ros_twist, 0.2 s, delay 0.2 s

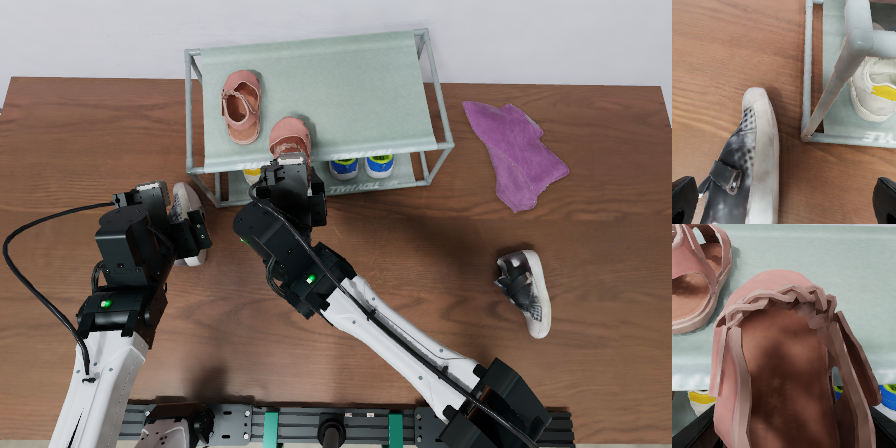R 417 74 227, 91 6 -40, 8 -100 4, 58. L 357 283 174, 73 9 -68, 18 -98 6, 87. Camera 150 6 848, 28 -1 -96, 2 -100 1

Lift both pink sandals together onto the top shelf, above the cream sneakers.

right_twist: {linear: {x: 0.184, y: 0.021, z: -0.033}, angular: {x: 0.02, y: 0.02, z: -0.03}}
right_gripper: {position: 0.050}
left_twist: {linear: {x: -0.013, y: 0.040, z: -0.004}, angular: {x: -0.01, y: 0.03, z: 0.08}}
left_gripper: {position: 0.090}
